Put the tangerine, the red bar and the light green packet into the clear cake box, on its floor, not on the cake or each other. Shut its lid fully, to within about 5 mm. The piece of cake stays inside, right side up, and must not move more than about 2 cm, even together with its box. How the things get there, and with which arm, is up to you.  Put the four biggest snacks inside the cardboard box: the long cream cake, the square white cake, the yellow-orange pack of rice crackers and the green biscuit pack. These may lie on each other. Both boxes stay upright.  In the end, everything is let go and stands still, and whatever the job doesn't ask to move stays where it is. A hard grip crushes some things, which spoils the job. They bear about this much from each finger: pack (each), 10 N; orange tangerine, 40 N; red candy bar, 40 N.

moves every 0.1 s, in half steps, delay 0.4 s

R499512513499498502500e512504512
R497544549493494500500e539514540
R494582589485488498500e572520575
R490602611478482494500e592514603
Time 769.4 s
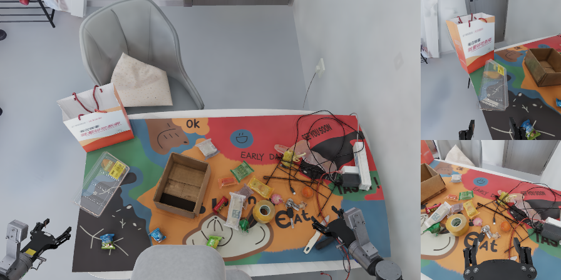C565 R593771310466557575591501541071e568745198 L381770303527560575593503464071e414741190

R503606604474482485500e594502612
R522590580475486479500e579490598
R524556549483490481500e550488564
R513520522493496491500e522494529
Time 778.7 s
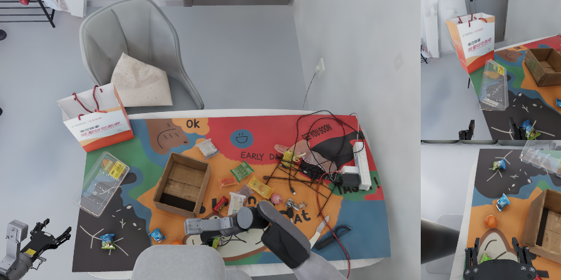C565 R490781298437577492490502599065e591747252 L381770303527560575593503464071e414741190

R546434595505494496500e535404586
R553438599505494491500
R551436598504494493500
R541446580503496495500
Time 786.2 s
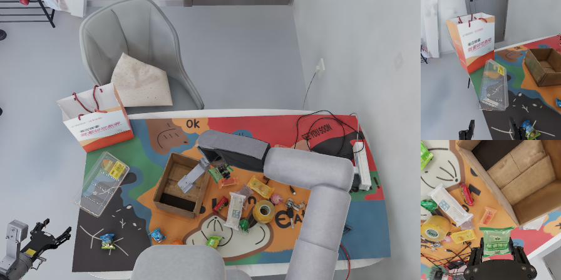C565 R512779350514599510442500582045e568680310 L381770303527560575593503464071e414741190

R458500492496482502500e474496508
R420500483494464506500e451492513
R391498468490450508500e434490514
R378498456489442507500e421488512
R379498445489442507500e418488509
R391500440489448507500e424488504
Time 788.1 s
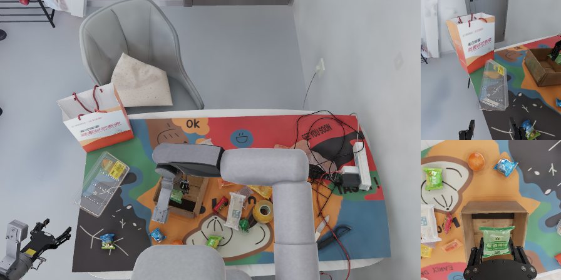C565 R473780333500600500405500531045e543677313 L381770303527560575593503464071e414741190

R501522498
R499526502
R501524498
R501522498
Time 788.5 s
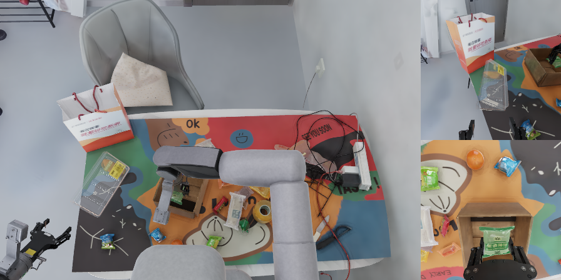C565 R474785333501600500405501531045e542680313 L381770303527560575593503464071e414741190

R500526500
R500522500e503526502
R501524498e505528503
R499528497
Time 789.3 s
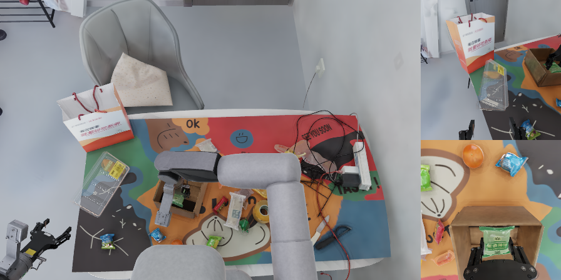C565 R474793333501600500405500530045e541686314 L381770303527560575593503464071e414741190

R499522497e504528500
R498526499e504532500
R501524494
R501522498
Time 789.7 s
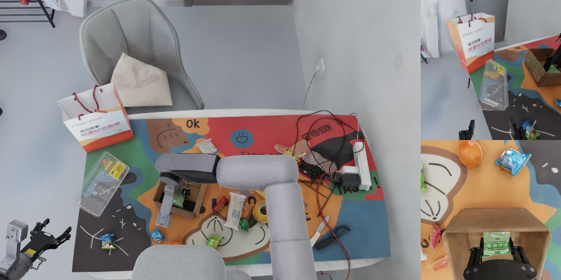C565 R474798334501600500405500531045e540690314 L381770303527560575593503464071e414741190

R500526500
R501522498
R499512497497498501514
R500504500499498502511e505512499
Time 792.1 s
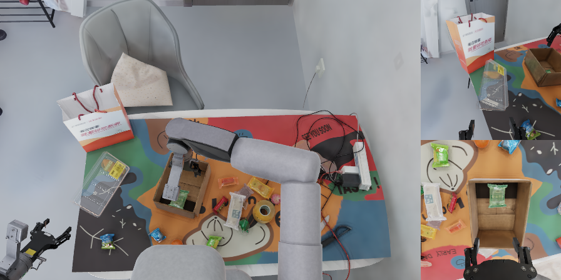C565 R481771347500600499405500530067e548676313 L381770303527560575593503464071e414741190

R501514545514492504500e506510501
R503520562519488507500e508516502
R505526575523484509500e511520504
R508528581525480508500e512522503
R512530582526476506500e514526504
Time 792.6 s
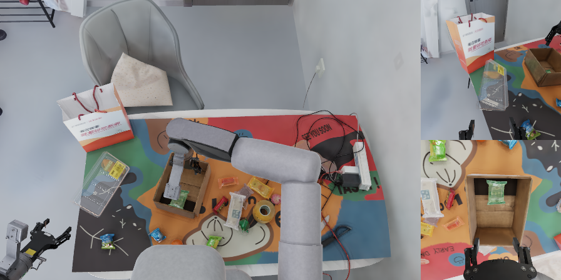C565 R481771350499600504404498528067e549676313 L381770303527560575593503464071e414741190

R517532577526472504500e514528504
R520536568522468502500e515530502
R525540556519466500500e515530502
R530544543514466496500e516532500
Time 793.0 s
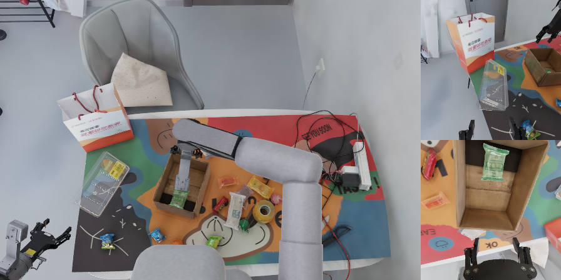C565 R481775367491597522401489512067e550680313 L381770303527560575593503464071e414741190

R537548531509466493500e516532500
R541552517505468491500e516530500
R547554507502470489500e514526499
R548552498500472488500e514524499
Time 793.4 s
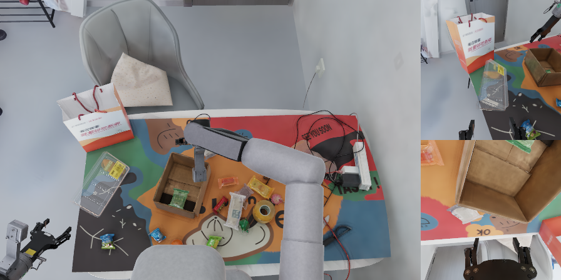C565 R485782381484592535402488485067e553685314 L381770303527560575593503464071e414741190

R547548495497478489500e513522498
R541542489496484491500e510518499
R533530492495488492500e508514498
R522520494496492495500e505508499
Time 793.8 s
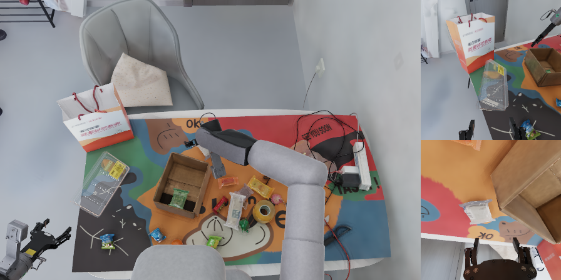C565 R492791384481592534408496461067e556691314 L381770303527560575593503464071e414741190

R510508499e503504499
R504504498
hold
hold
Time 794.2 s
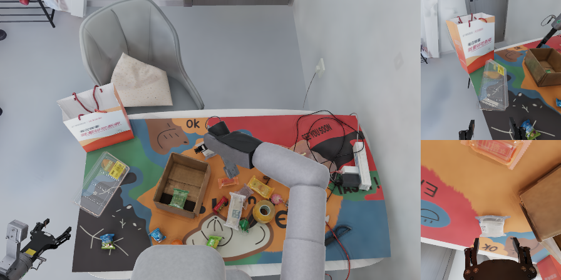C565 R500798383483594530413500450067e558694313 L381770303527560575593503464071e414741190

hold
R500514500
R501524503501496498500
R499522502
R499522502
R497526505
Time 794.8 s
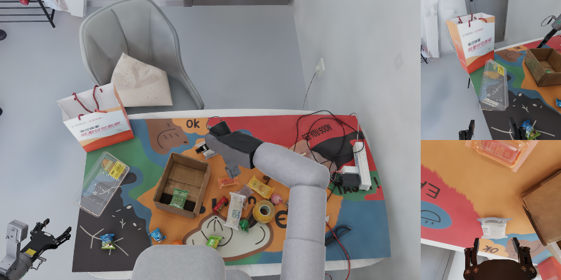C565 R500799383483594530413500450067e558694313 L381770303527560575593503464071e414741190

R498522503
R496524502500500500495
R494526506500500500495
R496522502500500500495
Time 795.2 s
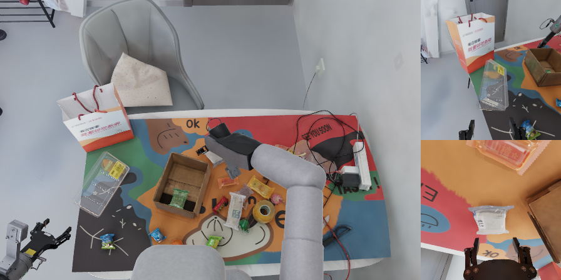C565 R501803384484594530414501449067e556697314 L381770303527560575593503464071e414741190

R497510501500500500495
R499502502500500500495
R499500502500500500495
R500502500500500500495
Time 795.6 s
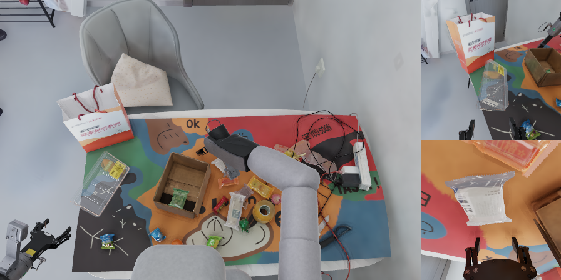C565 R500808384484594530414501449063e554700314 L381770303527560575593503464071e414741190

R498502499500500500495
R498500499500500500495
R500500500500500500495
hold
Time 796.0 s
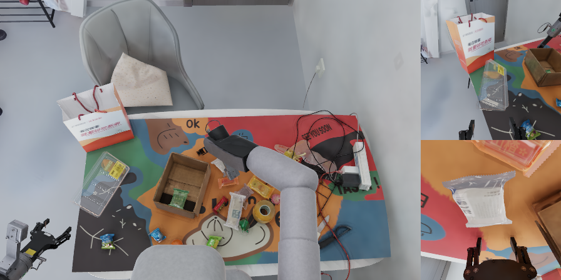C565 R500809385484594530414501449056e553701314 L381770303527560575593503464071e414741190

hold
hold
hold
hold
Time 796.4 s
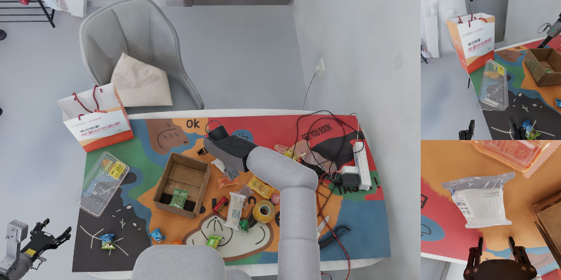C565 R500809384484594530414501449050e553701314 L381770303527560575593503464071e414741190

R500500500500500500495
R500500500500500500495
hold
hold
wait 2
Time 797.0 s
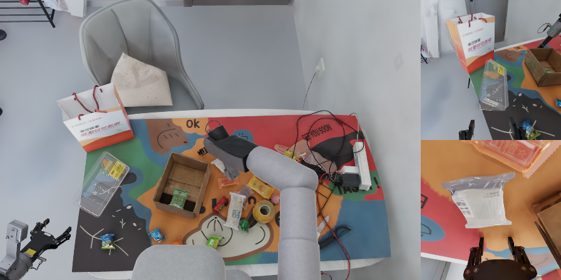C565 R500809384484594530414501449047e553701314 L381770303527560575593503464071e414741190

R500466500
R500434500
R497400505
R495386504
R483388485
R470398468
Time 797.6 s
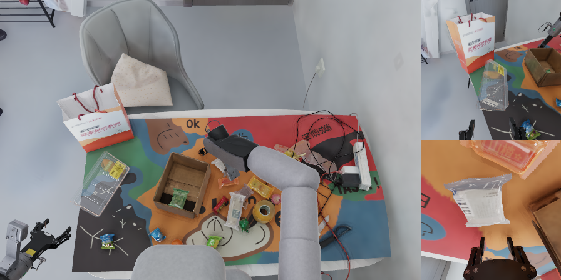C565 R500806384484594529414501449045e554699314 L381770303527560575593503464071e414741190

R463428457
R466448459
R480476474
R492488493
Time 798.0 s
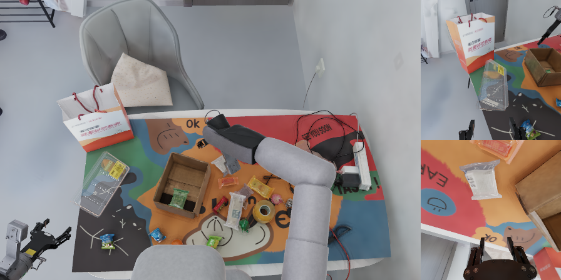C565 R497783380484594529413501450045e560686313 L381770303527560575593503464071e414741190

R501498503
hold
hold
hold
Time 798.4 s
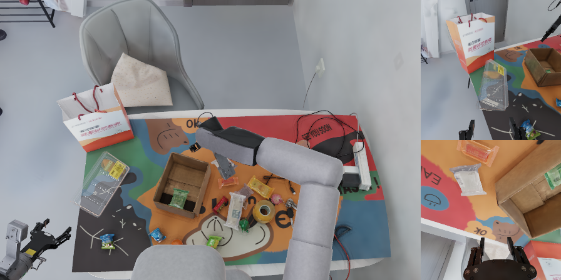C565 R493777375484594529414501449045e562681312 L381770303527560575593503464071e414741190

R512506500502498501500e511502497
R541524497502494501500e535506493
R580548487503488499500e561512483
R603568470500484500500e578518474
R603574447496482500500e581520469
R586564441493484500500e569518469
R554542453493490500500e545512478
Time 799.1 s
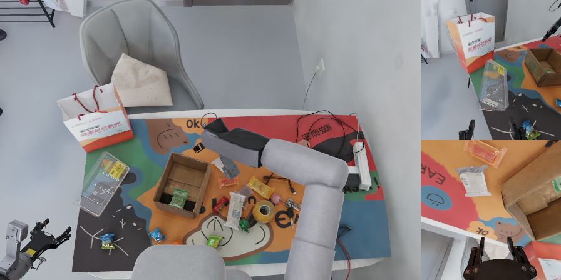C565 R498780375482593531416502446045e566682310 L381770303527560575593503464071e414741190

R523518477e519504491
R502504492
hold
hold
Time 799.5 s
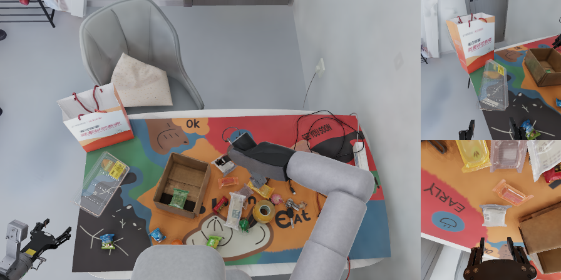C565 R516792367479594527423502436045e579685306 L381770303527560575593503464071e414741190

hold
R497512501499500502523
R495524501499500502523
R500522500500500500516
R498522499
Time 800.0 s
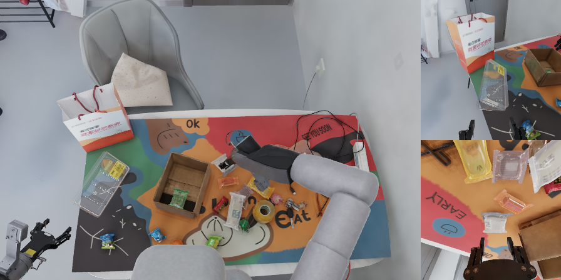C565 R518793365479594526424501435045e581685305 L381770303527560575593503464071e414741190

R496526502
R497522501e499524502
R497522501e500526500
R496526502
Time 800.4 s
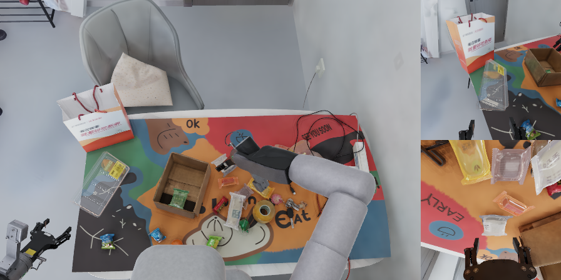C565 R517796366478594526424500435068e580687305 L381770303527560575593503464071e414741190

R499522502
R496520502
R495524504
R496520502
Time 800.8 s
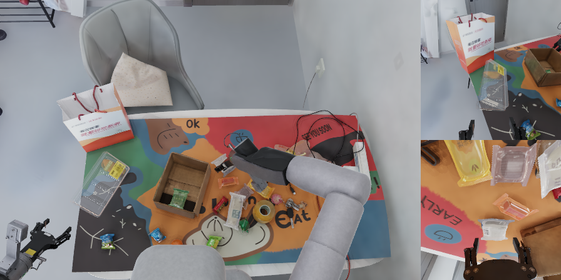C565 R516801366478594526424500435068e580691306 L381770303527560575593503464071e414741190

R497522501500500500495
R497526505500500500495
R497522501500500500495
R500510500500500500495
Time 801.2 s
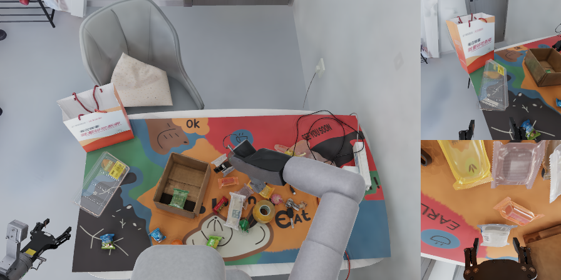C565 R516805367478594526424500435068e578694307 L381770303527560575593503464071e414741190

R501504498500500500495
R503502499500500500495
R501502498500500500495
R501502498500500500495
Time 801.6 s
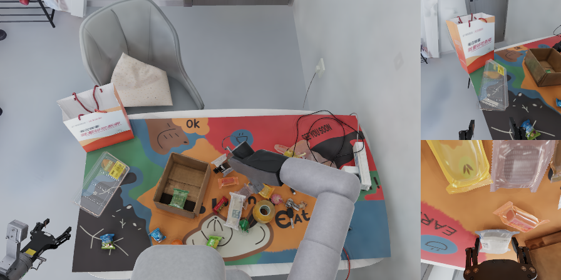C565 R515808368478594526424500435063e576696308 L381770303527560575593503464071e414741190

R501502498498500499495
R500500500498500499495
R500500500500500500495
hold
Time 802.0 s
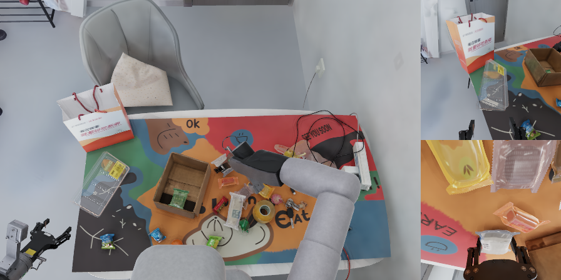C565 R515809368477594527424500435056e576696307 L381770303527560575593503464071e414741190

hold
hold
hold
R502500501500500500495
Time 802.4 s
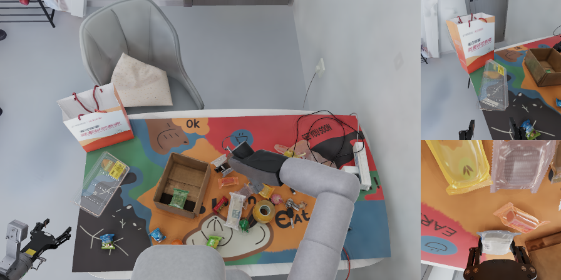C565 R515809367478594526424500435051e576696308 L381770303527560575593503464071e414741190

R502500501500500500495
R500500500500500500495
R500500500500500500508
hold
R500466500
R500430500
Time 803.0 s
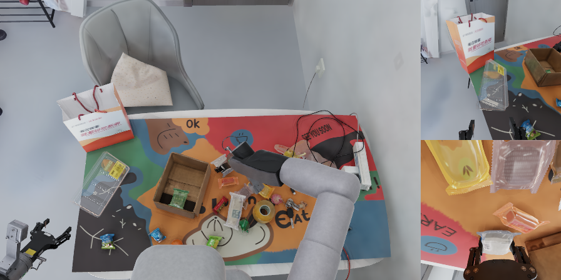C565 R515809367478594526424500435050e576696307 L381770303527560575593503464071e414741190

R496394507
R494380506
R469386498
R444396485
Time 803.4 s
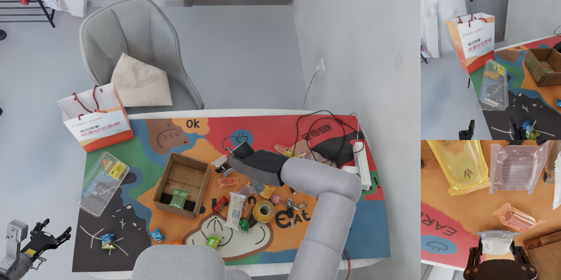C565 R515805366478594525424500435050e577694307 L381770303527560575593503464071e414741190

R419414473
R410424468
R422442470
R437452477
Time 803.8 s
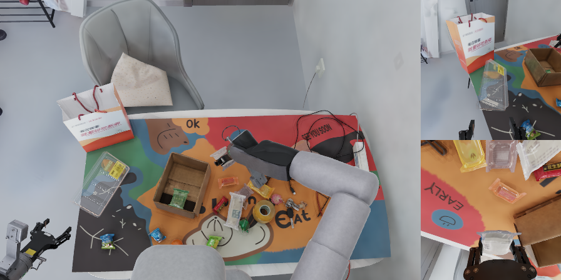C565 R512785366478594526423500436050e581684305 L381770303527560575593503464071e414741190

R467474490
R486488496
hold
hold
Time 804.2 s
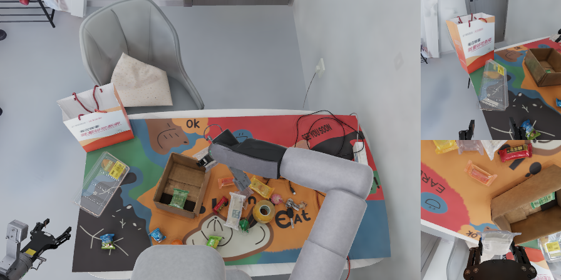C565 R498772360478594526423499436050e576678306 L381770303527560575593503464071e414741190

R490500501502504501500e492500502
R465504505504512505500e477502512
R437510505505520508500e457508518
R427518498503530506500e439514524
R428526488502538504500e429516526
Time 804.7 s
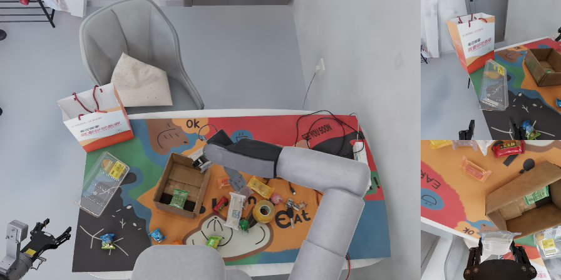C565 R494770359478594526423500436050e573676307 L381770303527560575593503464071e414741190

R440532472498542499500e427518522
R458536457494540494500e430520517
R473530456492532493500e442516512
R483520467494520494500e464512506
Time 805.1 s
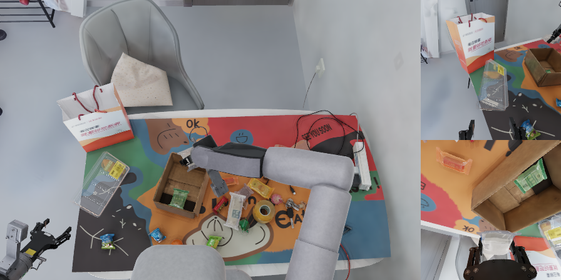C565 R484772360480592534412498452050e565678310 L381770303527560575593503464071e414741190

R492508486497508498500e485506503
R496502495
hold
hold
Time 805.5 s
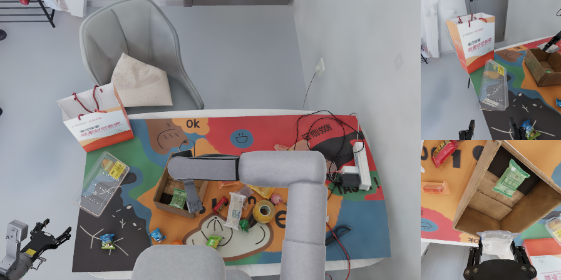C565 R477778353492594534403500477050e554681313 L381770303527560575593503464071e414741190

hold
R497512501
R497524501
R498522499
R501522498
R500526500
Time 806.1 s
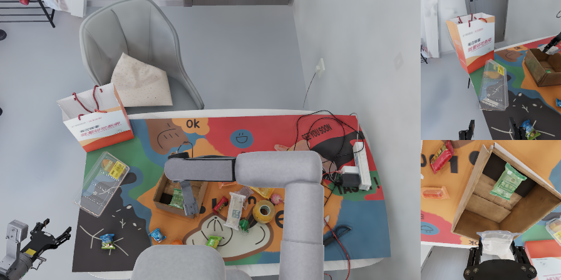C565 R476779352493594533402500479050e552682313 L381770303527560575593503464071e414741190

R501524498
R499524497
R500526500
R501522498
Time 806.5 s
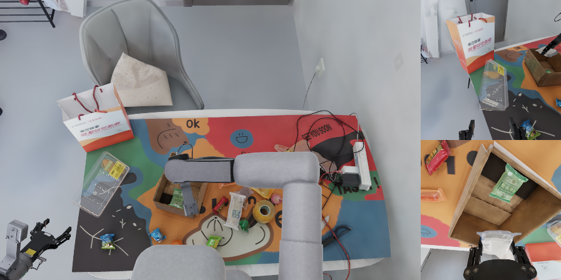C565 R476783352493594533402500479050e551684314 L381770303527560575593503464071e414741190

R500522500e501526503
R497526501e499530502
R500524496
R499522497
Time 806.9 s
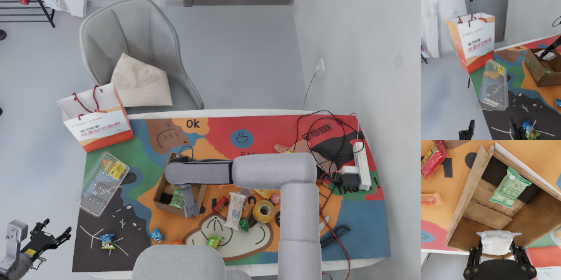C565 R476787352493594533402500479050e550687314 L381770303527560575593503464071e414741190

R498526499
R501522498
R501522498
R500526500
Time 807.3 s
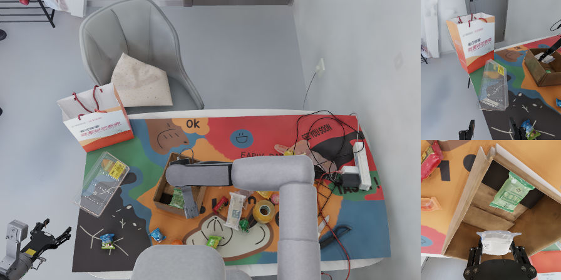C565 R476792352493594533402500479050e550691314 L381770303527560575593503464071e414741190

R499522497
R499524497e501528498
R497526501e501532498
R500524496
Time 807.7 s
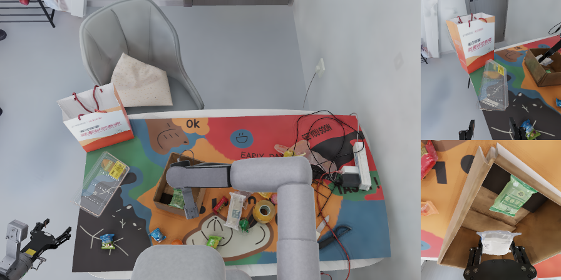C565 R476796352493594533402500479050e549693314 L381770303527560575593503464071e414741190

R501522498
R498526499
R501522498
R499510497500500500514
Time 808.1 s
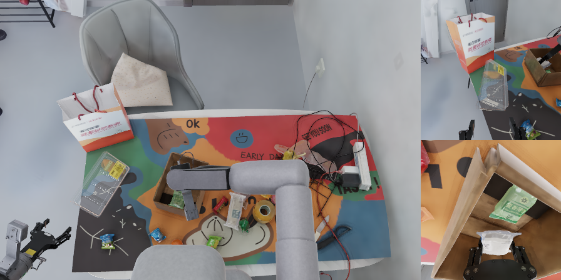C565 R476801352493594533402501479050e549698314 L381770303527560575593503464071e414741190

R498502499502500501511
R498502499500500500507
hold
hold
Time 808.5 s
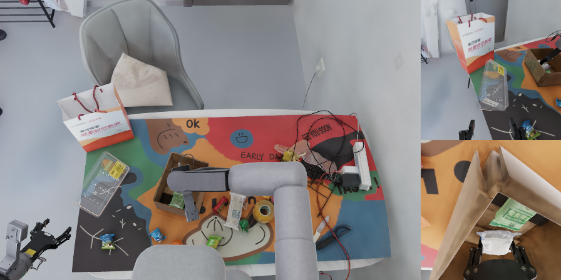C565 R476804352493594533402500479052e548700314 L381770303527560575593503464071e414741190

hold
R501472498
R500444500
R499412506
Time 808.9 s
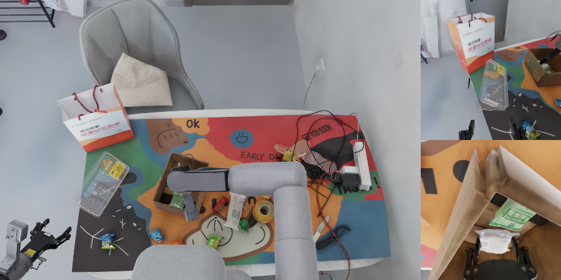C565 R476805352493594533402500479061e548699314 L381770303527560575593503464071e414741190

R499400506e526454499
R511398504504500500495e537448496
R525404501503500502495
R552420498502500501495
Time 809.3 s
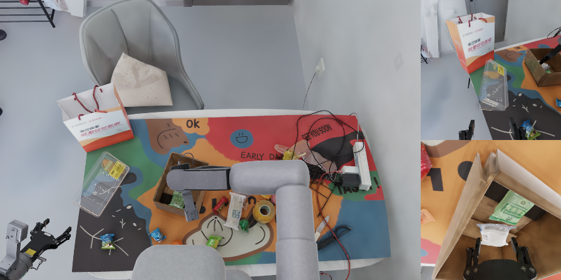C565 R476798351494594532402501479061e550696314 L381770303527560575593503464071e414741190

R570434500502500501495
R567452497500500500495
R552460498500500500495e544454480
R525476501e519466488
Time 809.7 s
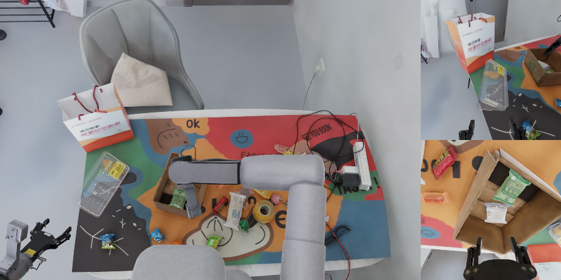C565 R480780351493594533402501479057e557687313 L381770303527560575593503464071e414741190

R511488504
hold
hold
hold
